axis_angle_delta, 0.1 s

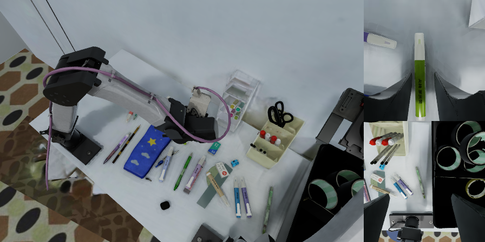R 281 -354 318, 49 -1 -87, 1 -100 1, 87. L 283 -9 20, 70 14 -70, 18 -98 -1, 30. Camera -36 -187 717, 40 28 -87, 58 -82 0

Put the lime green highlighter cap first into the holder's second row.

right position: 0.0 0.0 0.0
left position: -1.1 0.1 2.6; rotation: -0.92 -0.38 -0.10 3.4; gripper: 3.0
